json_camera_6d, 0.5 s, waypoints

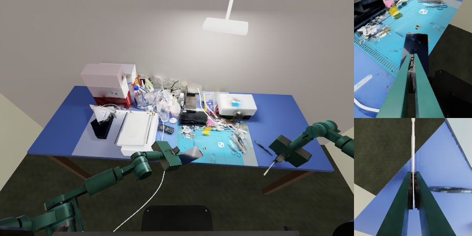R 555 237 858, -1 61 79, -66 -60 46, 3. L 21 202 847, 61 15 78, 51 67 -54, 0. Base. Camera 857, 0 -62 -79
{"right": {"position": [0.555, 0.237, 0.858], "rotation": [-0.752, 0.518, -0.409, -0.660, -0.596, 0.458], "gripper": 0.003}, "left": {"position": [0.021, 0.202, 0.847], "rotation": [0.600, -0.728, -0.332, 0.515, 0.668, -0.537], "gripper": 0.000}, "base": [0.000, 0.000, 0.000]}

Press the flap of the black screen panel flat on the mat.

{"right": {"position": [0.479, 0.199, 0.841], "rotation": [-0.867, 0.428, -0.254, -0.494, -0.671, 0.553], "gripper": 0.000}, "left": {"position": [0.031, 0.203, 0.855], "rotation": [0.600, -0.728, -0.331, 0.515, 0.668, -0.537], "gripper": 0.000}, "base": [0.000, 0.000, 0.001]}
